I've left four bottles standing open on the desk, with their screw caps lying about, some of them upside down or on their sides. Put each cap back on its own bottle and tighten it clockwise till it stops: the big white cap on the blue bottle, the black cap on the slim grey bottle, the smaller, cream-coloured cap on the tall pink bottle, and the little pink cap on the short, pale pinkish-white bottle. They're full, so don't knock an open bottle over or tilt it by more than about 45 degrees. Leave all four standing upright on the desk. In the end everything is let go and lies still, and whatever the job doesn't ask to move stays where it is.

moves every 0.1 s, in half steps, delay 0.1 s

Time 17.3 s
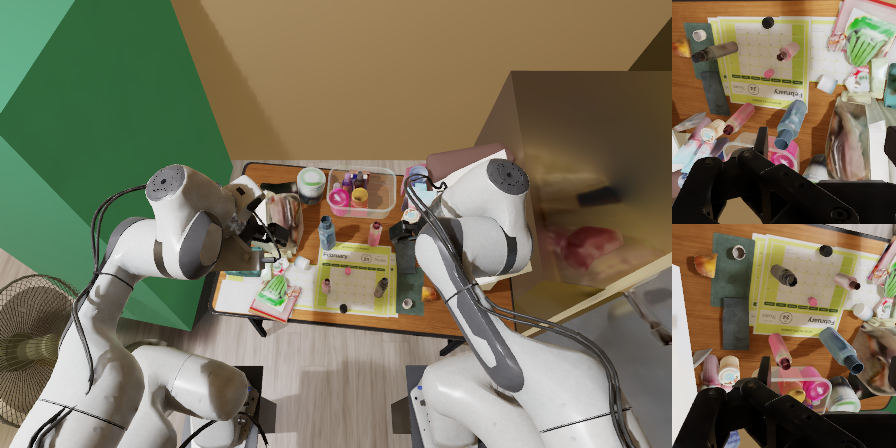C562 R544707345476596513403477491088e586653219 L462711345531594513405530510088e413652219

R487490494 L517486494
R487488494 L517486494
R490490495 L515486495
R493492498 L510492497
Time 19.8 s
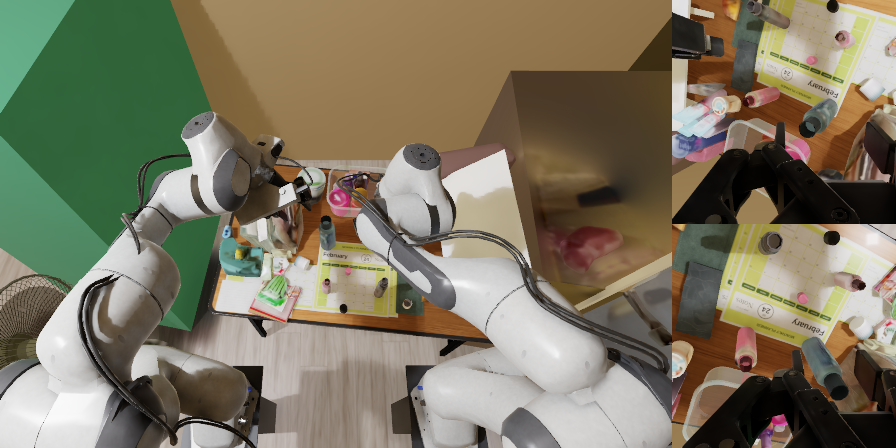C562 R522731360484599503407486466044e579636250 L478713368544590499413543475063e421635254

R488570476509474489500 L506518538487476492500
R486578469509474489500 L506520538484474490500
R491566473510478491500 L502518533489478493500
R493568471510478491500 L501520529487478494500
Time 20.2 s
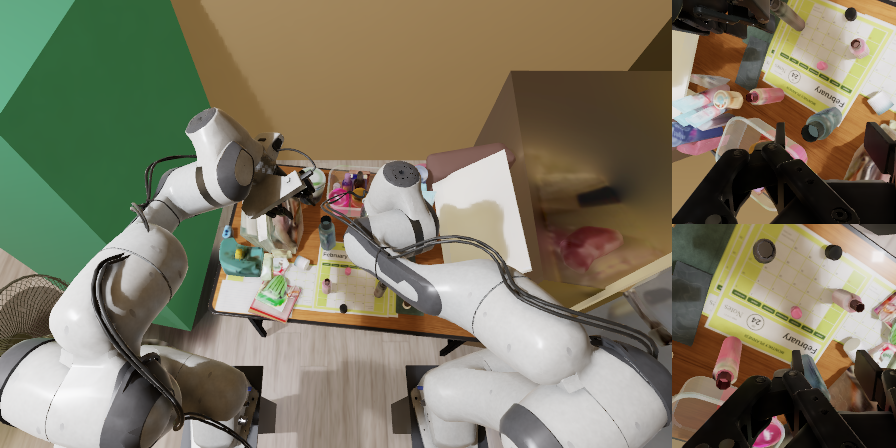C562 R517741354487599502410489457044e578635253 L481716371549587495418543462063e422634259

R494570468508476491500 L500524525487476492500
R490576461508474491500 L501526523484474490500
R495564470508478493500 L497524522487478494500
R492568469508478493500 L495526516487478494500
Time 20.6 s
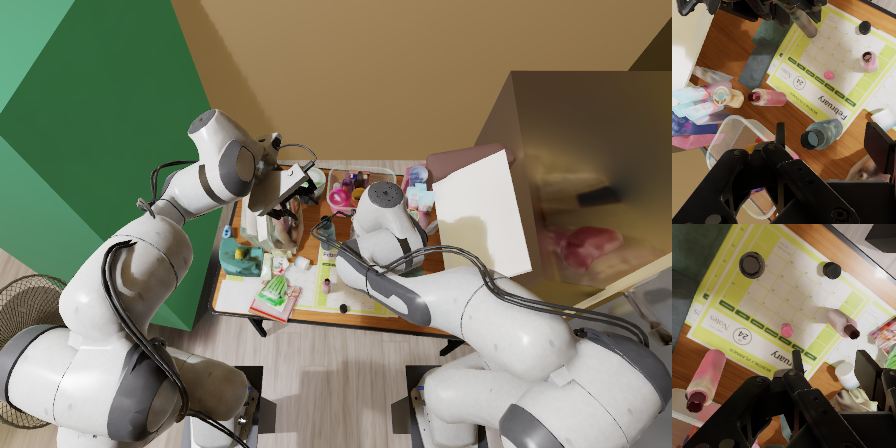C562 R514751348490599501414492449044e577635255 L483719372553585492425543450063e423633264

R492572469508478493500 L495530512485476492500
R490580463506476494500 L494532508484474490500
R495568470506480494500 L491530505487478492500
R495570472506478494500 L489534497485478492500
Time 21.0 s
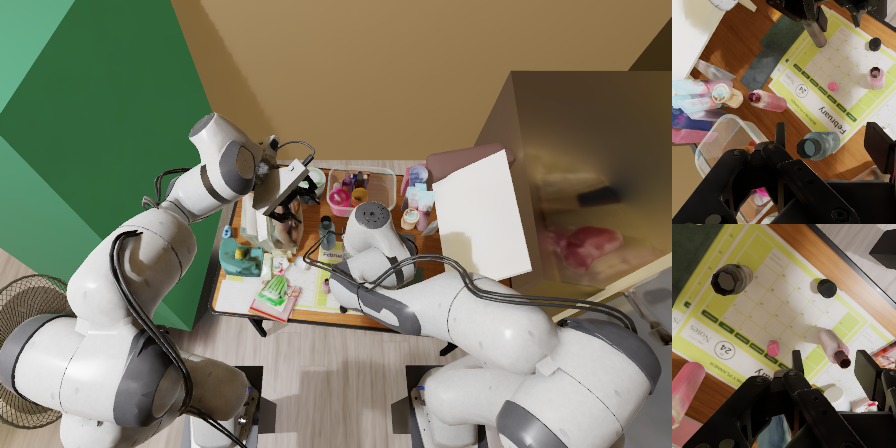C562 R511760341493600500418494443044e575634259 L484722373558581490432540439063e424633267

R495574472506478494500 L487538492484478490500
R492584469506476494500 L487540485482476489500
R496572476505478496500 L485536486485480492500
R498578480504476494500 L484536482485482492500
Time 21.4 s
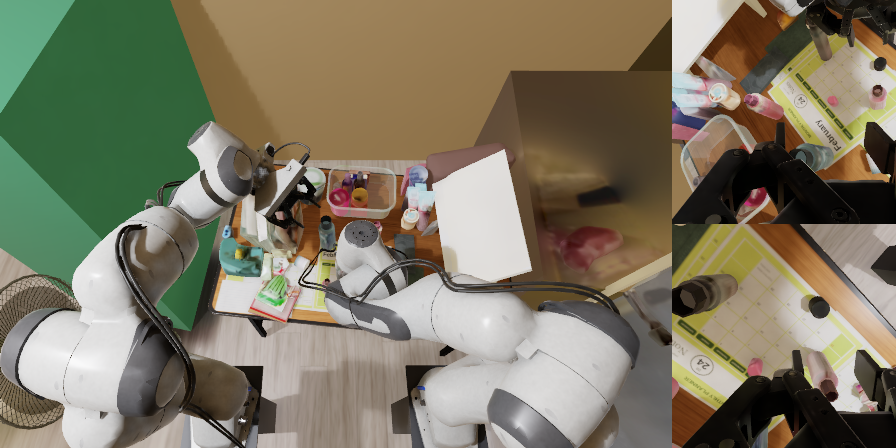C562 R509769336495600500422496437044e572633264 L485726371562577488439538430063e424633269

R500582485504476494500 L484536478482480491500
R500592485504474494500 L483538474479480488500
R501578489504478494500 L482532476484482490500
R503584495503482497500 L481532475481482487500
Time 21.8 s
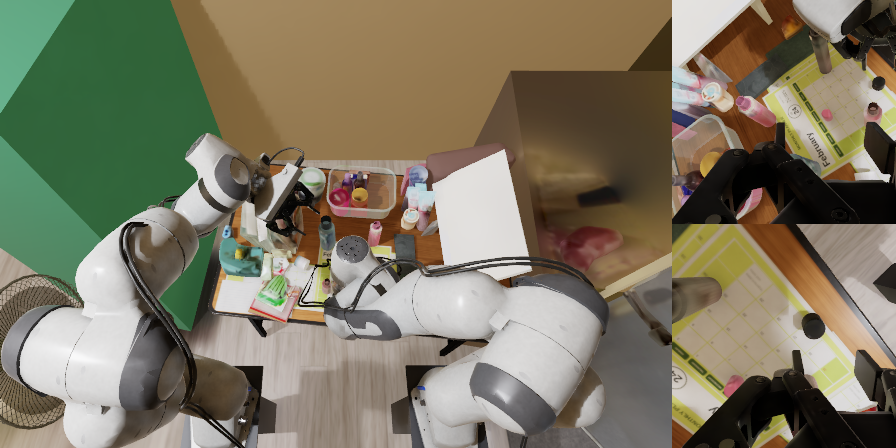C562 R507782332498600499430498429044e566634275 L485731368568572485449532421063e424633271

R504584501503484497500 L484532471479482486500
R504584505502484499500 L484532469477482486500
R503566503502488499500 L484528476482486491500
R497542505501492502500 L483528474479486488500
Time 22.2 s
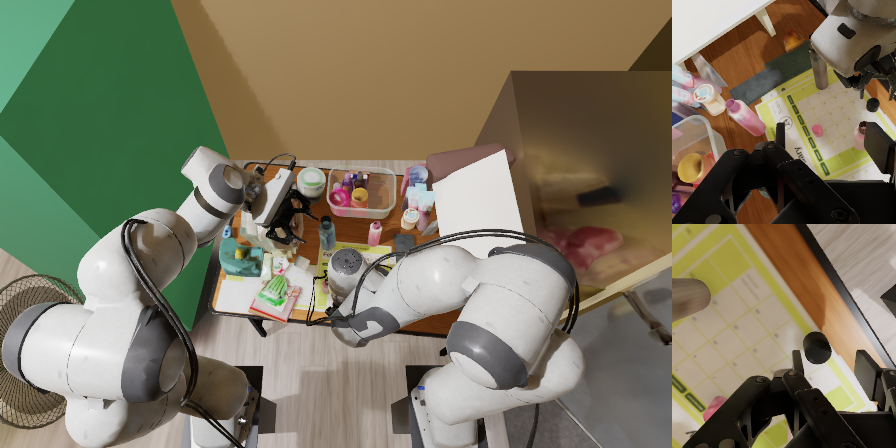C562 R508792331501600499434500425044e562636286 L485735365573566483456527414063e424633272

R497518509501494504500 L484528471476484483500
R498504513503496503500 L485526473476484485500
R502498514505496503500 L483528474474484483500
R506498513505496503500 L484524476476486485500
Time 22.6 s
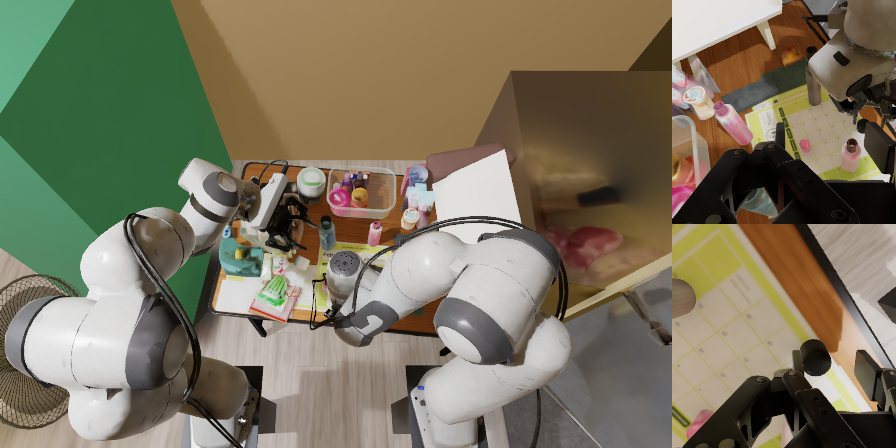C562 R507796330501600498435499424044e559638293 L484738362579558480463519409063e423633275

R507498508505496503500 L485522480476488485500
R508500504 L484518484481490487500
R508500499 L486518483479490488500
R507500496 L486516483479490486500
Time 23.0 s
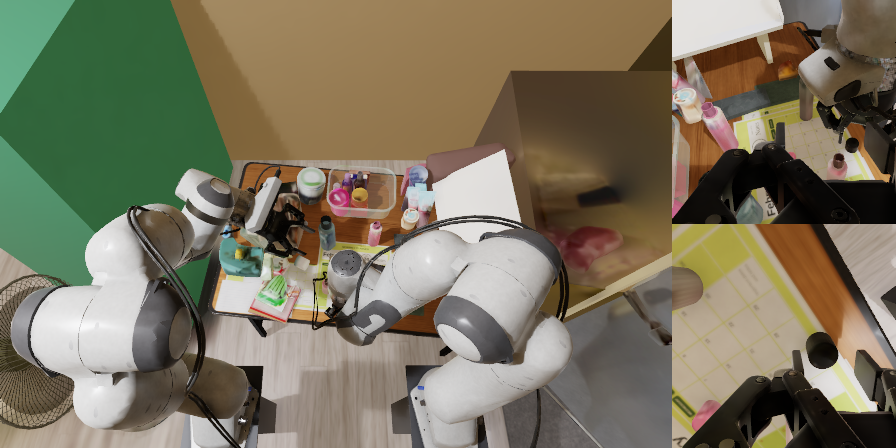C562 R507795332500600500436500423044e560638293 L484740359584549477469510405063e424633280

R503498497 L488518483476488485500
L487516485481490487500
L486514490487492492500
L487508494494494496500
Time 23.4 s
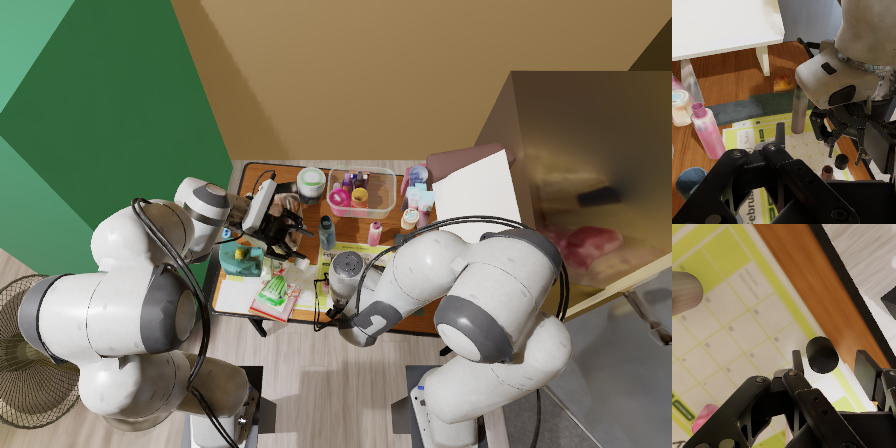C562 R507796332499600500436499423044e560638293 L484742357588540475473500404063e424634285

L490504495
L491502497
L490500495
L490502495
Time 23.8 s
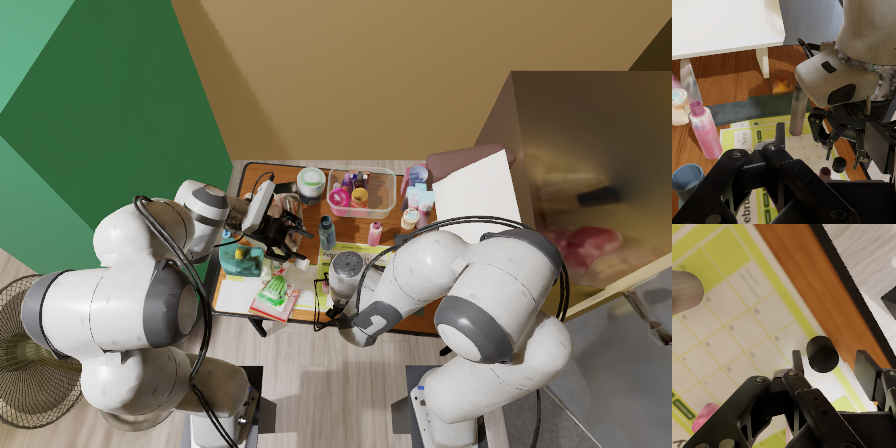C562 R507796332499600500436500423044e560638293 L484742357589539476474499403063e424634286

L492500494
L496500493
L498498494
L499496496
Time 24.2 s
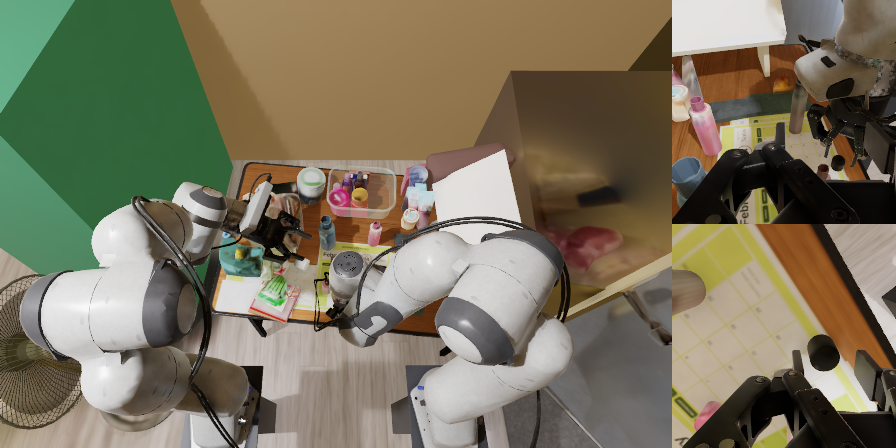C562 R507795332499600500436500423044e560637292 L482743357589539477475498403063e424634286

hold
hold
hold
hold
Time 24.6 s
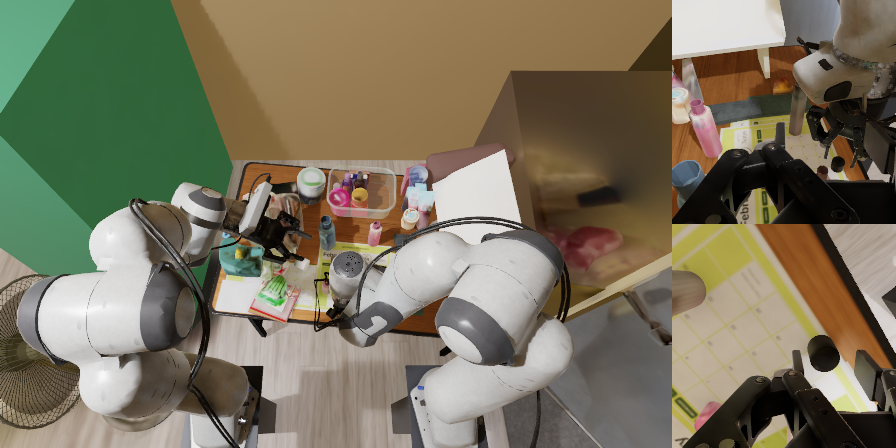C562 R508795332499600500436500423044e560637292 L482742356589538477475500403063e423634285

L501504502
L501504502
L501504502
L501504502
R503508501 L501504502
R503514501 L501504502
R503518503 L501504502
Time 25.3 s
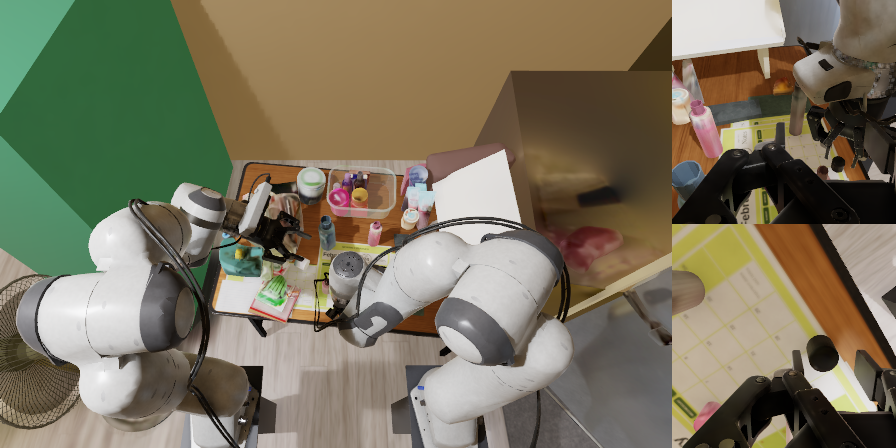C562 R507795332500600501436500423044e560637292 L482742356589538477475500403063e423634284

R503520503 L501504502
R501524504 L501504502
R497526503
R494528502
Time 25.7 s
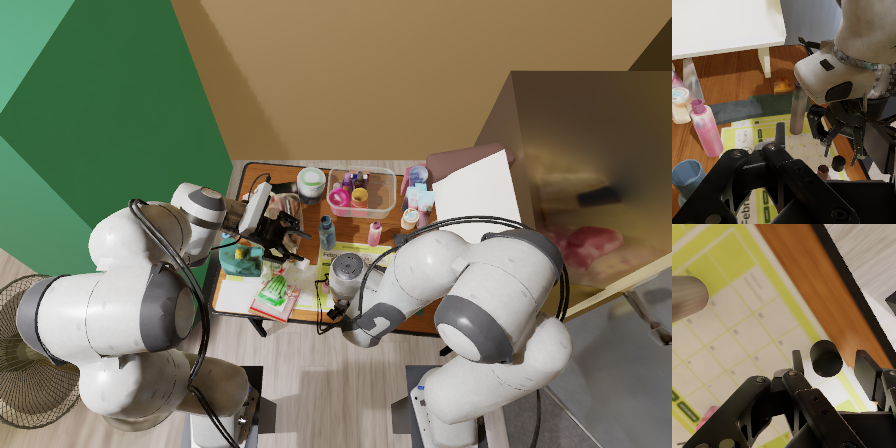C562 R509796332501600501436501423044e560638293 L482742357589539477475500403063e423634284

R490528503
R491526505
R489522506
R490518507
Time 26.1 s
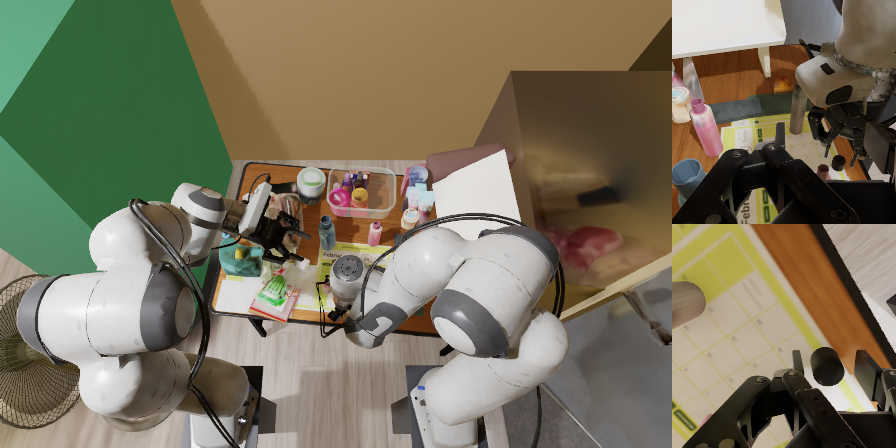C562 R509798331501600501436501423044e559638295 L482742357589539477475500403063e423634285

R488516508
R488514508
R488514508
R490512507
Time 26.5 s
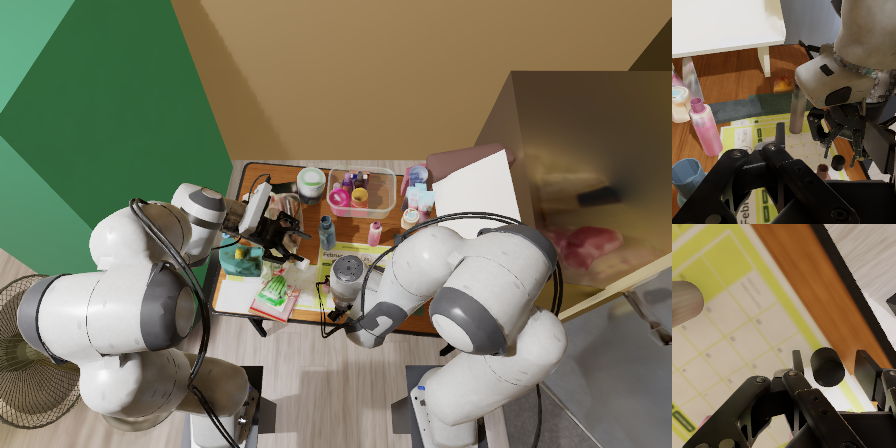C562 R509799331501600501436501423044e559639296 L482743356589539477475500403063e423634285

R493510504498500501460
R497506503498500501460
R498502501500500500460
R500498500500500500468
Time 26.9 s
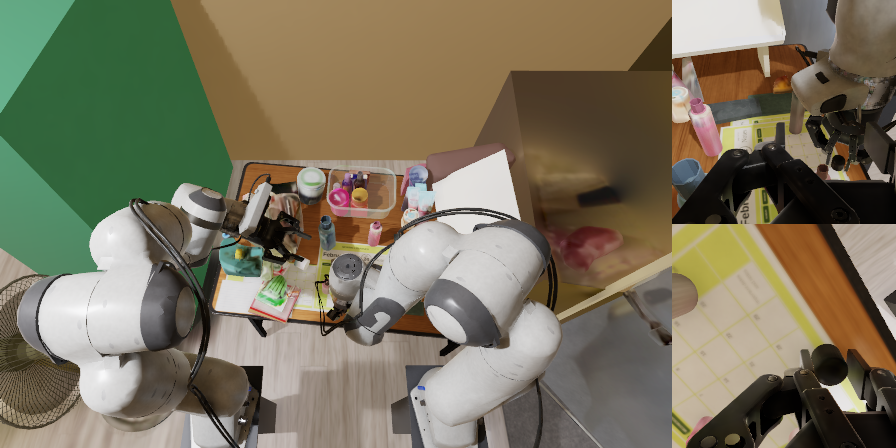C562 R508800332500600500436500423025e558640299 L482743356589539477475500403063e423634285

R502496499500500500475
R502496499500500500475
R502496499500500500475
hold
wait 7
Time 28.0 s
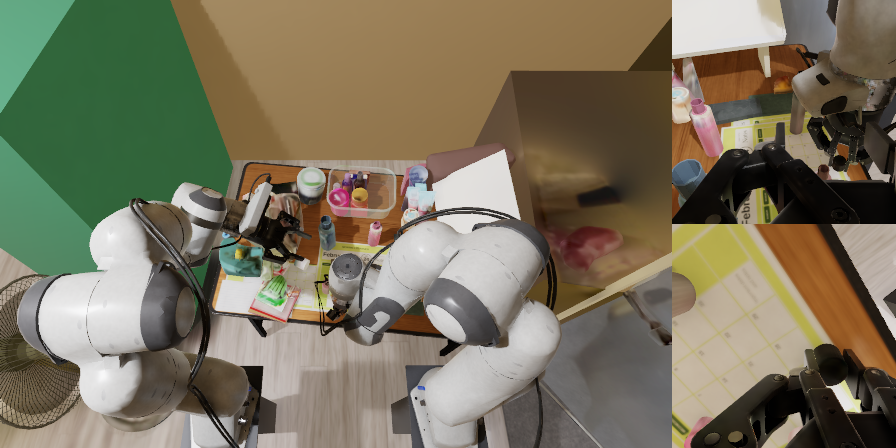C562 R507800332500600500436499423025e558640299 L482742357589539477475500403063e423634285

R504498501
R504498501
R504498501
R504498499
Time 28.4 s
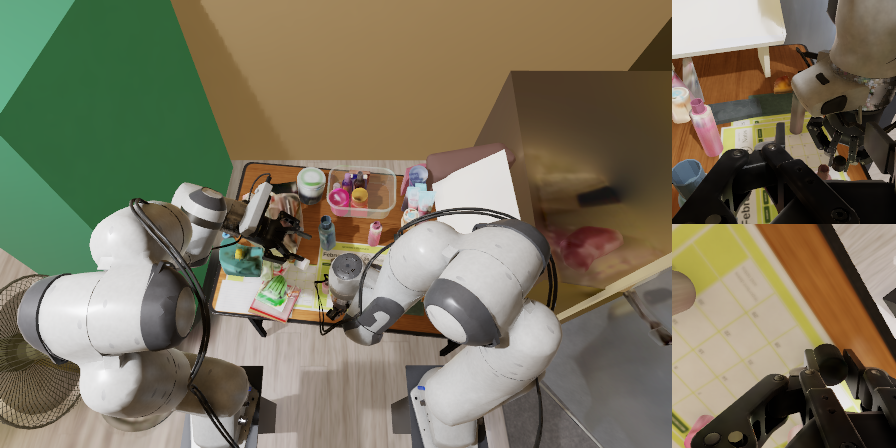C562 R507800332499600500436499423025e558640299 L482742357589539477475500403063e423634285

R504500499
R503500497
R503500497
hold
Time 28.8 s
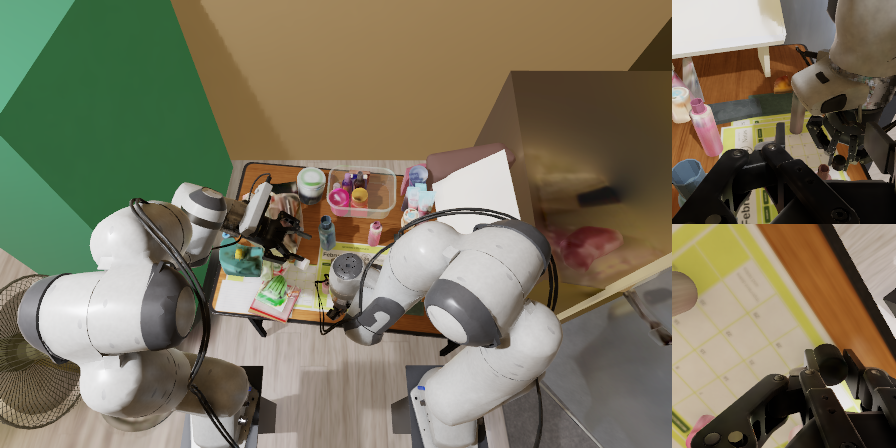C562 R508800332499600500436500423025e558640298 L482742357589539477475500403063e424634285

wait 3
R500470500 L508504498502500514500
R500440500 L515510493507500527500
R503434501 L518508490507502529500
R508416506504494499490 L531508478505502530500
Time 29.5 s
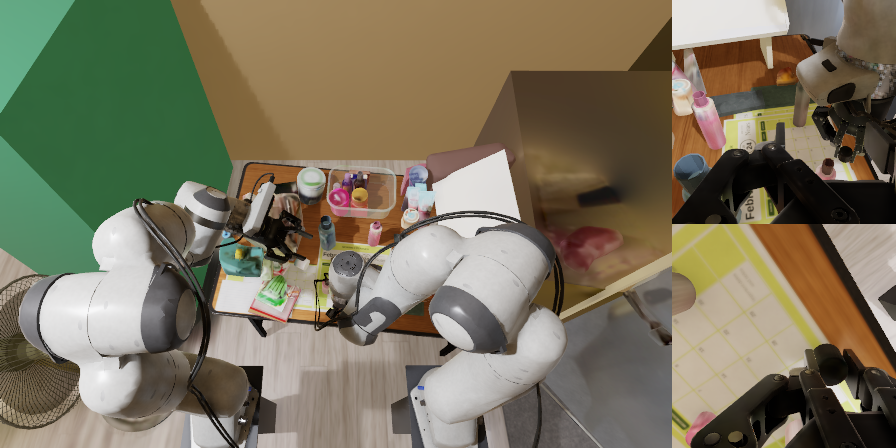C562 R507795332499600498435498424025e560638292 L485745358586546479475501403063e424634283

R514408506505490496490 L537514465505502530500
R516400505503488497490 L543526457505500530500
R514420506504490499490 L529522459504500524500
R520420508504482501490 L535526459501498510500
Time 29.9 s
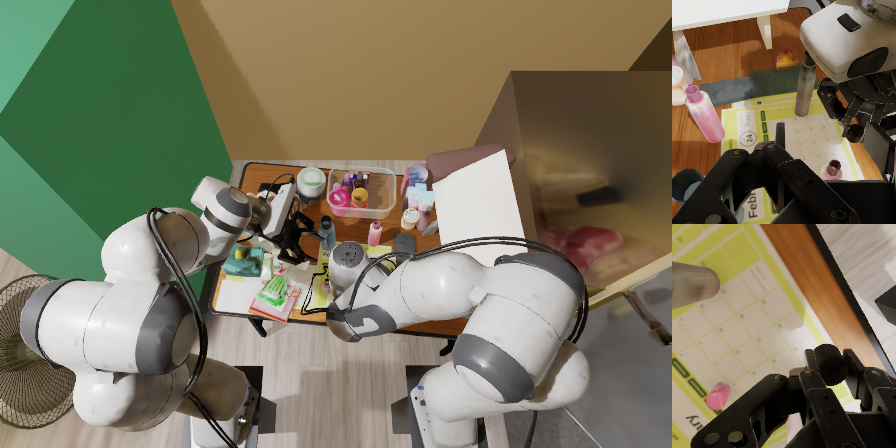C562 R508785333500600498438499421025e564634279 L492747356580556479474501403063e426633280

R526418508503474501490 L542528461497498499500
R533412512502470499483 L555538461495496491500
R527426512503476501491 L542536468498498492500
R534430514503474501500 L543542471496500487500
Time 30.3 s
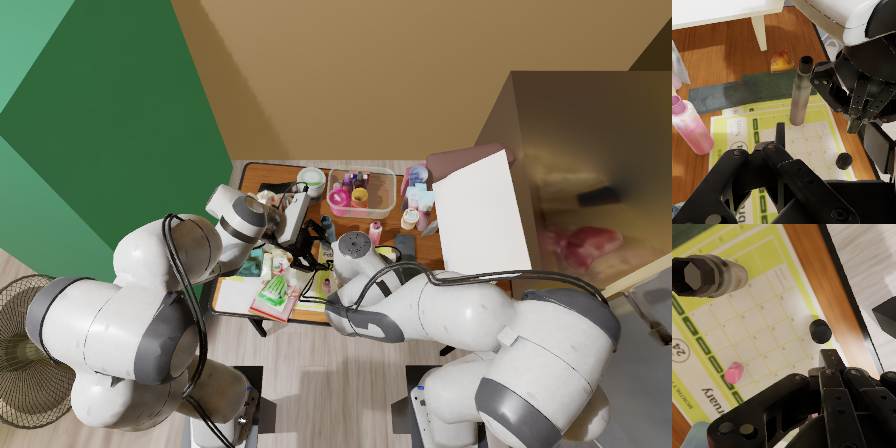C562 R512772335501600500449500414000e570634265 L501751351581555479475500403063e427633280

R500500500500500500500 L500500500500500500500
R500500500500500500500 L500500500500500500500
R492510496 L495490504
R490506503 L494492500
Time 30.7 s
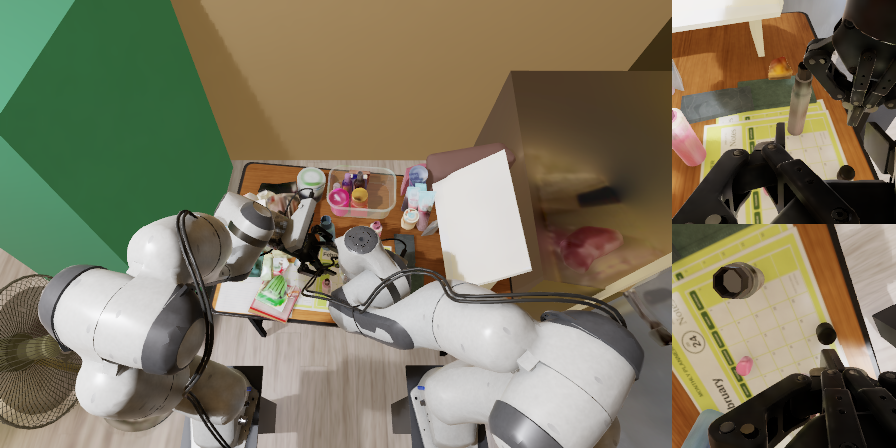C562 R515769335501600500453501412000e573634259 L503753351582553478475499403063e429634283

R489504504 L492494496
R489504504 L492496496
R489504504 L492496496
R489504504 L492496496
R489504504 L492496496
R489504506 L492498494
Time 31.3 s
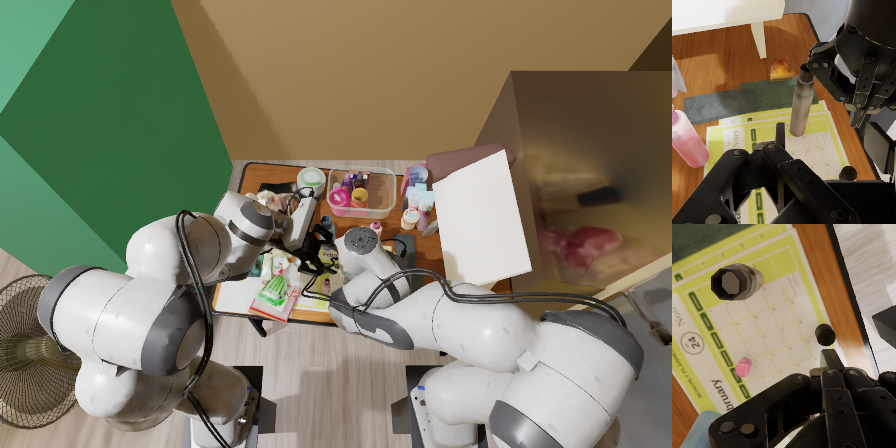C562 R515769334501600500453501412000e573634260 L504752351582553479475500403063e429634282

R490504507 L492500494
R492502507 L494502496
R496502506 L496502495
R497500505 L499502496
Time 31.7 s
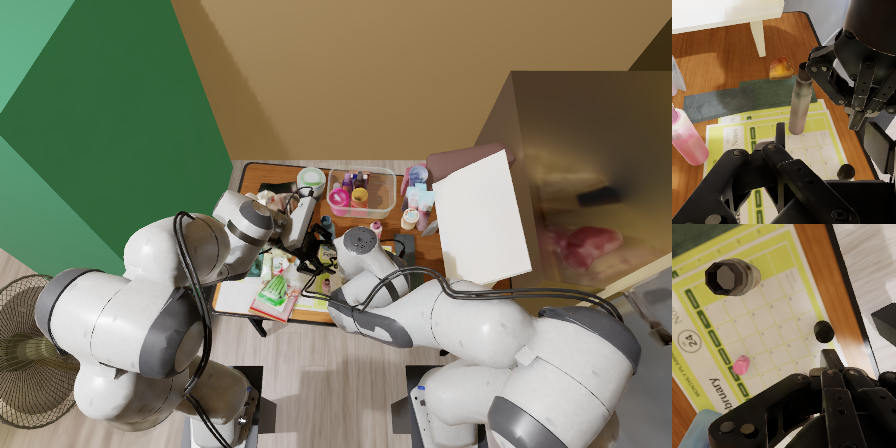C562 R513770335500600500452500412000e572634261 L503752351581554478475500403063e428634281

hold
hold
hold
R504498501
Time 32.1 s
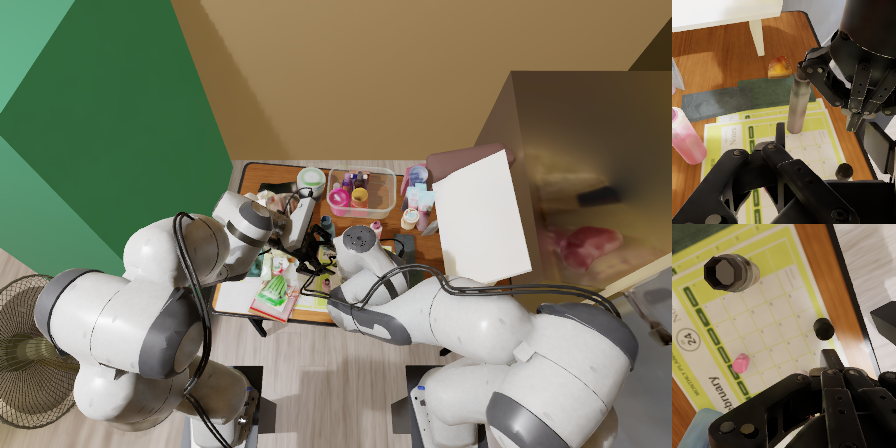C562 R513770335500600500452500412000e572634262 L502752350581554478475499403063e428634281

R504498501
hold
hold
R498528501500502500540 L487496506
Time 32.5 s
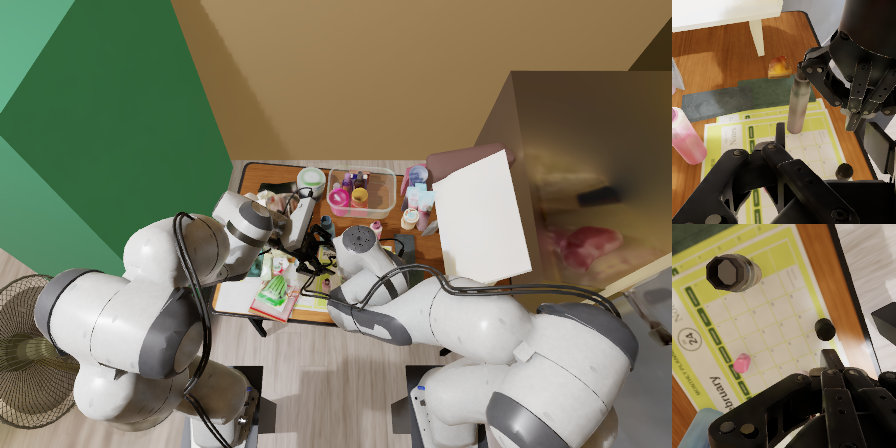C562 R513770335501600500452500412000e572634262 L502752350581554478475499403063e428634281

R492558502500504500540 L472490511
R489586504500504500540 L459486517
R489582499497504499532 L465484515
R487582494496512499522 L465480515
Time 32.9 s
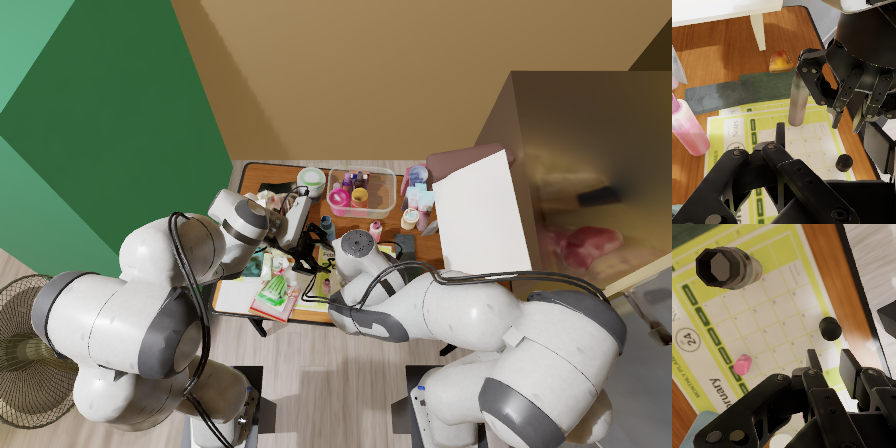C562 R512777336501600502451502413031e569634269 L498752352581555479475500403063e427634281

R484574490496518501513 L466480513
R482564491498520501500 L467480515
R484556490498520501500 L469480516
R487540494498514501500 L481482512
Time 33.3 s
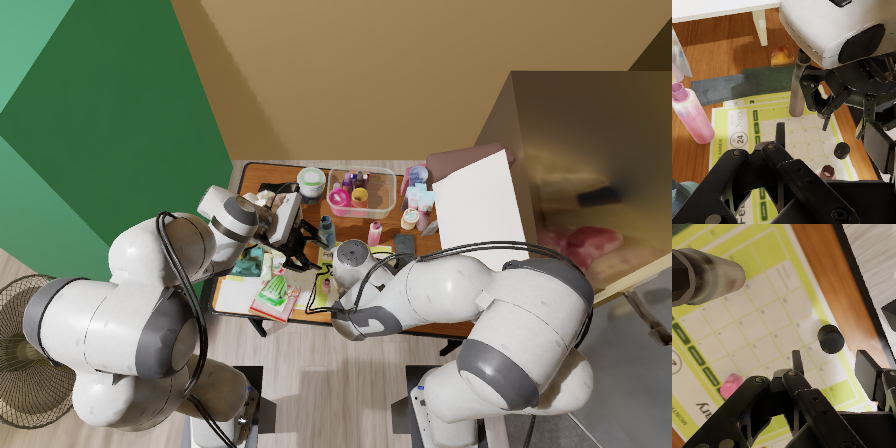C562 R511787334501600501443502418045e564634280 L492750354581555479475500403063e426633280

R490532495499512503500 L492486509
R492526496499508503500 L500488506
R494524496499508503500 L504490505
R496524495498506501500 L504490505
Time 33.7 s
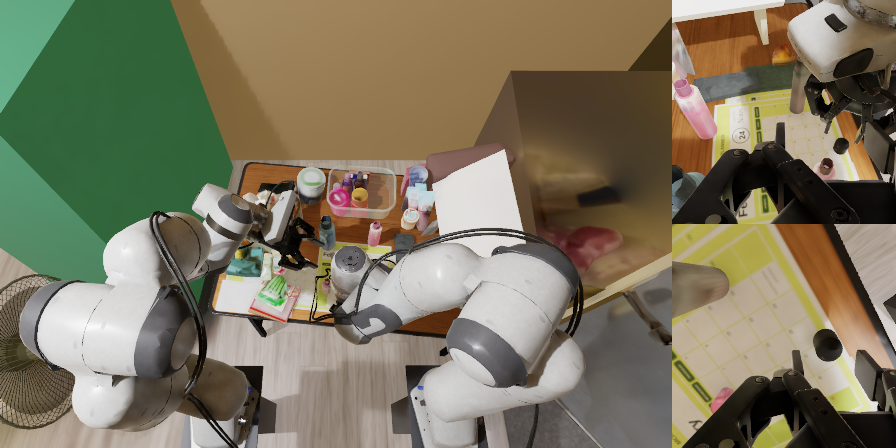C562 R509791333501600501439501420045e562636286 L491749354581555479475500403063e426633279

R498524494498506501500 L502492506
R499524496498506501500 L502496506
R499522498499506503500 L501502504
R500518500 L501504504
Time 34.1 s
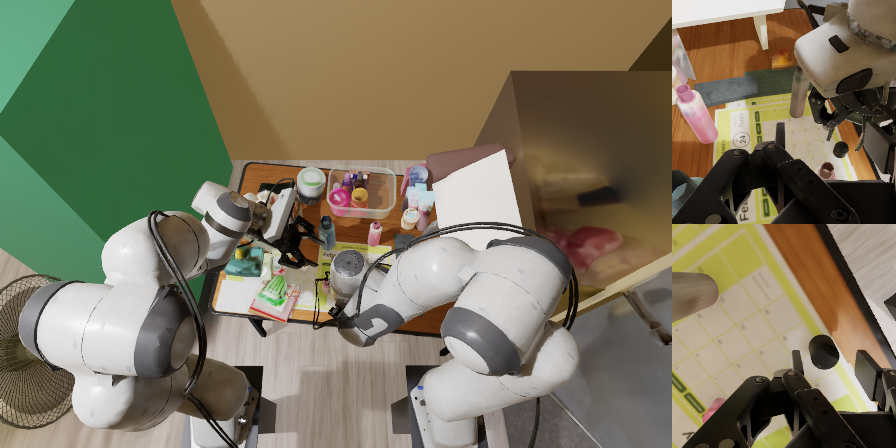C562 R509793332501600501438501422045e561636289 L491748355581554479475500403063e425633279

R501512502 L501506502
R501508504 L503506501
R501504504 L503504501
R501502504
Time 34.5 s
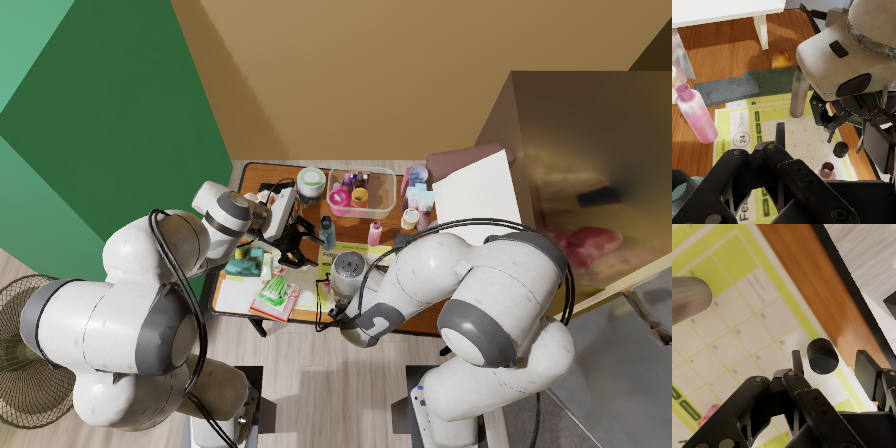C562 R509795332500600501437501422045e561637291 L491748355581554478475499403063e426633280

R501502504
R501502504
hold
hold
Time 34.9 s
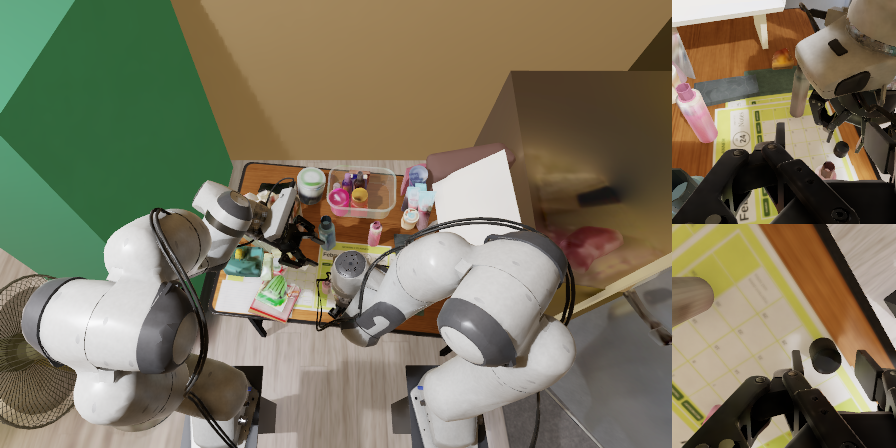C562 R509795332500600501436500423045e561637292 L491748355581554478475499403063e426633280

hold
hold
hold
hold
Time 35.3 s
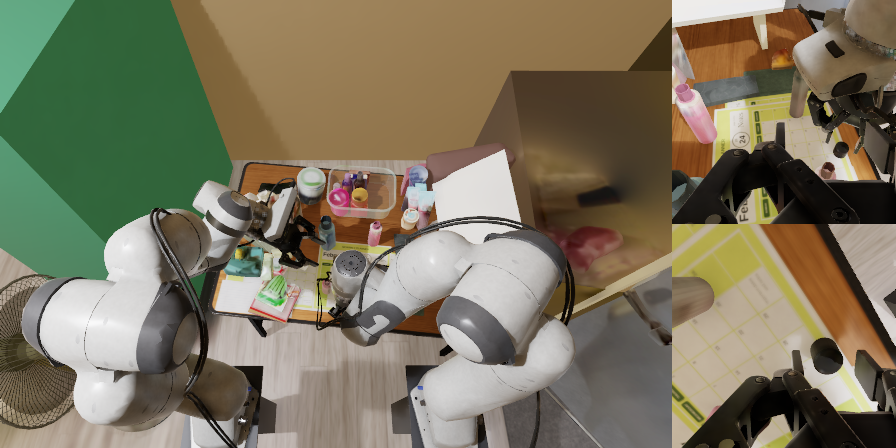C562 R509795332500600500436500423045e561637292 L491748355581554478475499403063e426633280

hold
hold
hold
R501506502
R500512500
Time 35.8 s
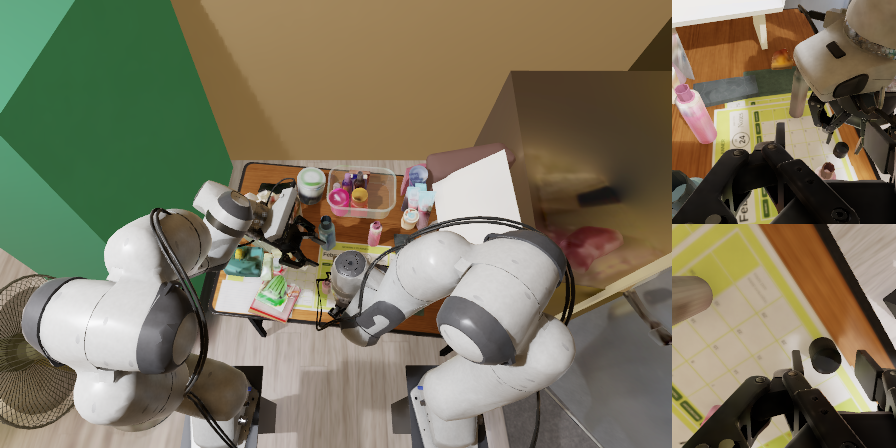C562 R509795332500600500437500423045e561637293 L491748355581554478474499403063e426633280

R500514500
R501516502
R501514502
R501514502
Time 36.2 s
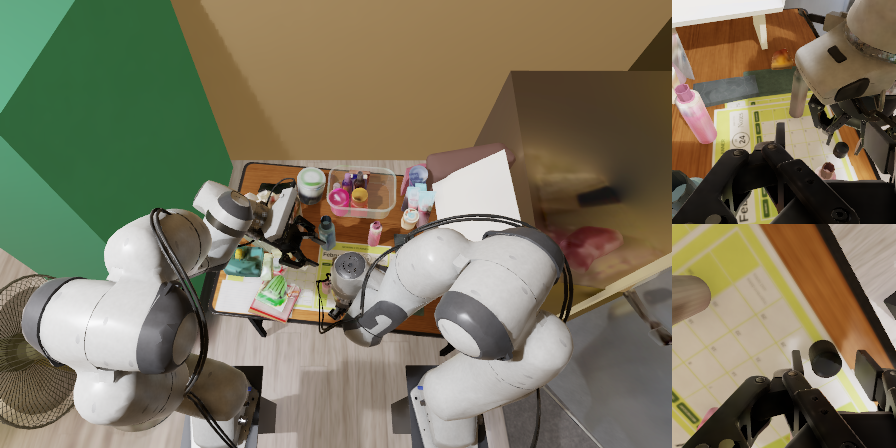C562 R509797332500600501437500422045e560638294 L491748355581554478474499403063e426633280

R498516501
R498514501
R497514499
R497510499
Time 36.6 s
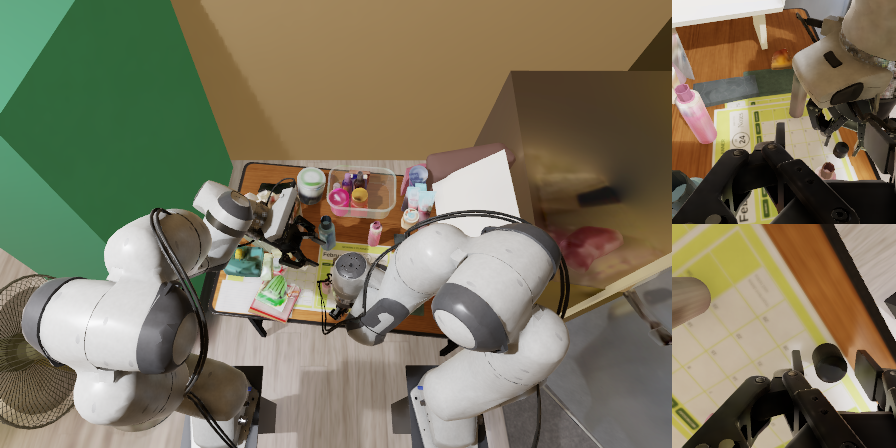C562 R510798332500600500437500422045e560639297 L491748355581554478474499403063e426633280

R497506499
R497504499
hold
hold
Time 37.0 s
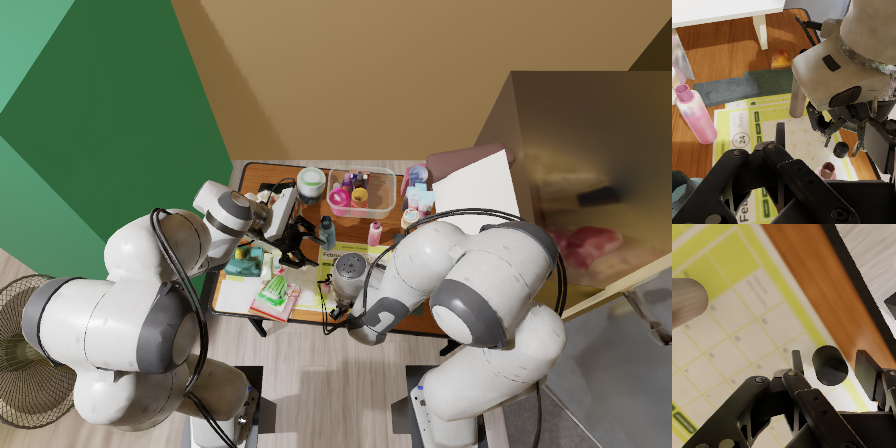C562 R510799332500600500437500422045e560639298 L491748355581554478474499403063e426633280

hold
R498500501499502498460
R498500501499502498460
R501500502499502498460
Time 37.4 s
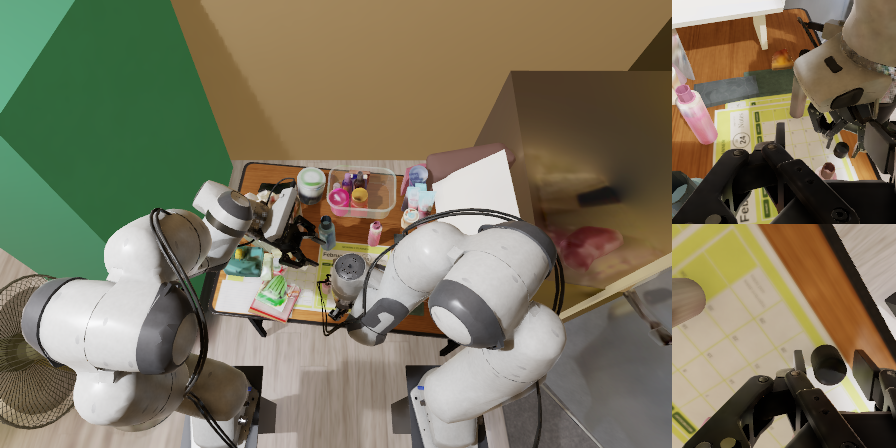C562 R509799332500600500436500423031e559639298 L491748355581554478474499403063e426633280

R502500499499500498469
R504500499499500498476
R504500499499500498476
R504500499499500498476
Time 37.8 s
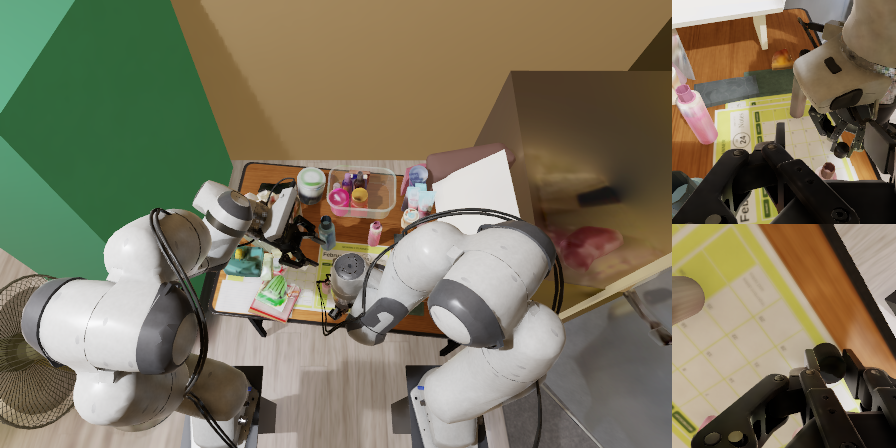C562 R509799332500600500436500423025e559639298 L491748355581554478474499403063e426633280

hold
hold
hold
hold
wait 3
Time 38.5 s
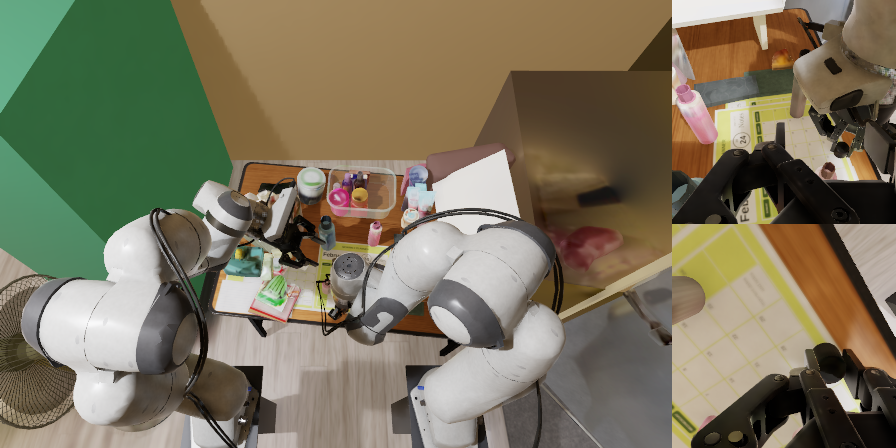C562 R509799332500600500436500423025e559639297 L491748355581554478474499403063e426633280

hold
R502470499
R502440499
R503434501
R507412510505488503490 L508508506501500504500
R517402513507478502490 L519518515502500508500
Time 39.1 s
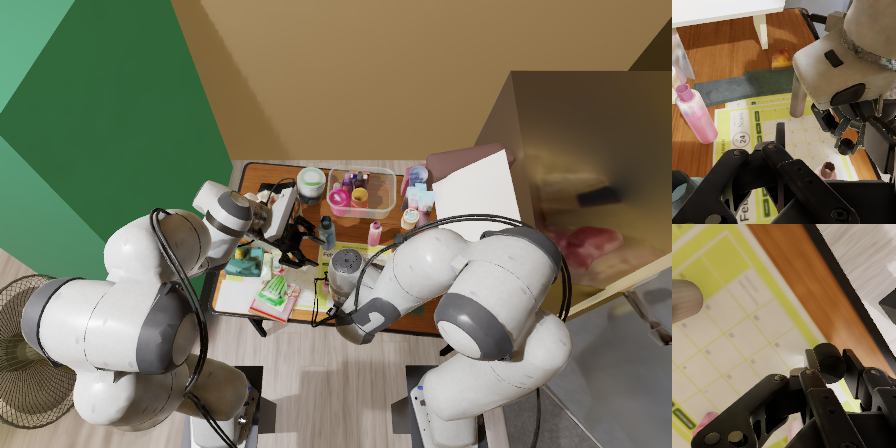C562 R508794332501600497435498424025e561637290 L491748355581554478475499403063e426633280

R523396514507474502490 L527522519503500510500
R533394517509470501490 L544540507501500502500
R537394517509470501490 L559556494496500495500
R542396518508468504490 L566572483494500489500
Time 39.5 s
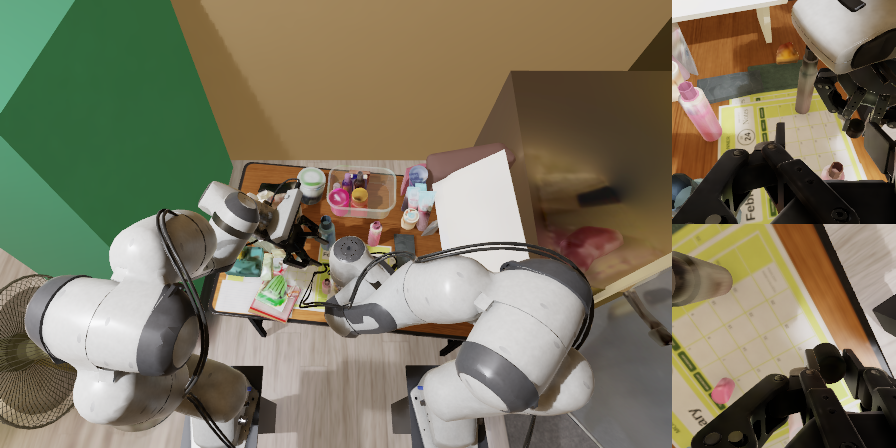C562 R510782333502600497444499417025e565634276 L495751356580556480475501403063e427634282

R537418516506476504490 L553568483494502489500
R541424516506476504490 L558568484494502489500
R547426516504474505490 L565562485494502487500
R554424516504470505490 L577562484496502487500
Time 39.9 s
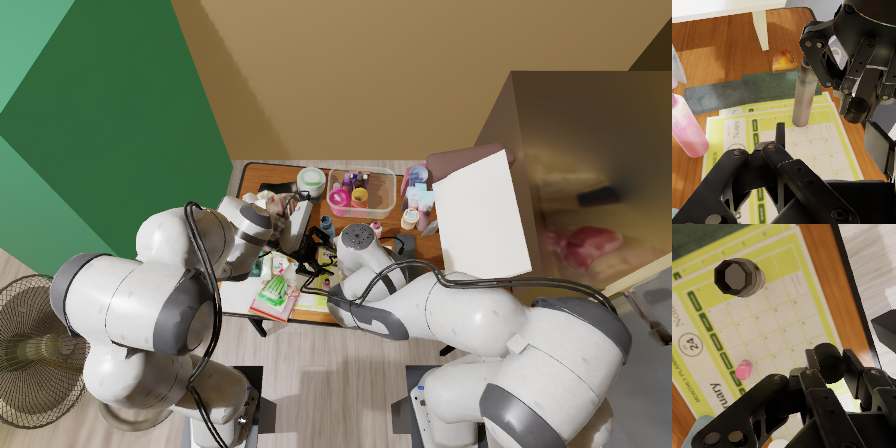C562 R516769336503600498456500410025e572634262 L504760351584550479476500403063e431636290

R543434516504476507490 L566552489496502489500
R547438514504474507490 L573550491496502489500
R553440514504470507490 L578550496496502489500
R564438515504466505490 L591550494498502486500
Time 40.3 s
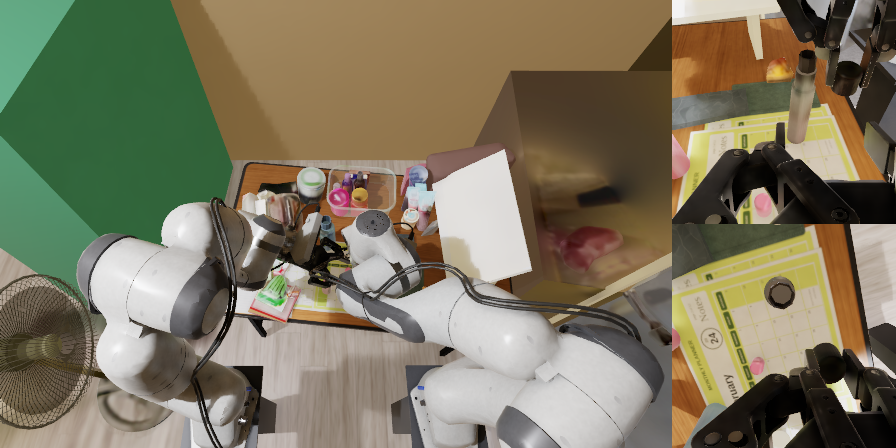C562 R522762339502600498465499406025e577635255 L511766348586546478476500403063e435638297

R555450514506472504490 L578544496496502489500
R555466514508478504490 L580546495497502490500
R552484513507482502490 L577542498498502492500
R554494512507484502490 L578540500500502494500
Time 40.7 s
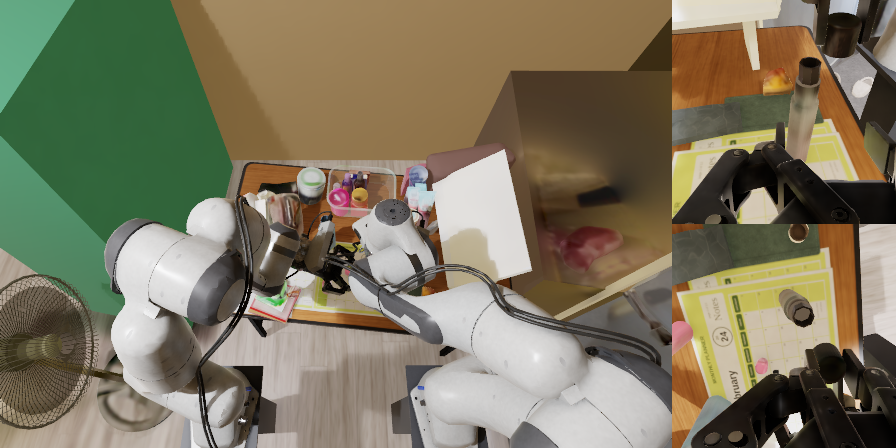C562 R530755341500600498477498403025e581636248 L523772344588541477476500403063e441642304

R549498514506486500490 L570536501
R536496514506488500490 L561532501
R525496513506492500490 L554526504
R516494512506494500490 L548522506
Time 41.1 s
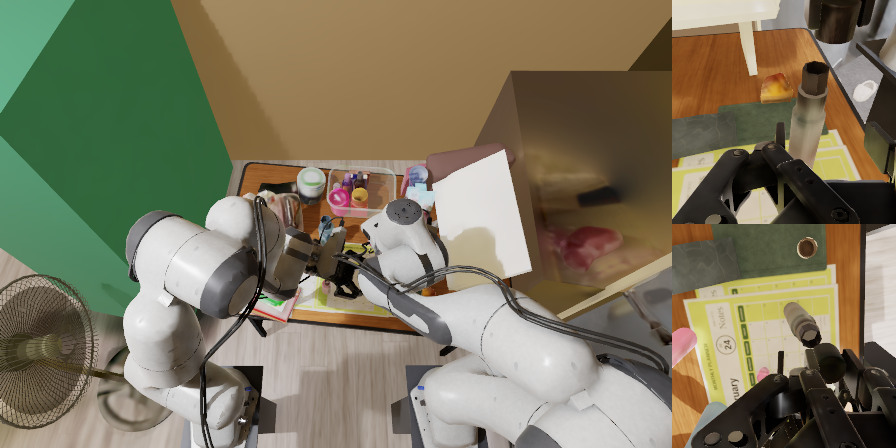C562 R535755341501600497481498402025e583637247 L530775343589540477475500403063e445644307

R514494510506494500490 L542520507
R514494510506494500490 L538518507
R514494510507496502490 L535518505
R511494509507496502490 L535518505
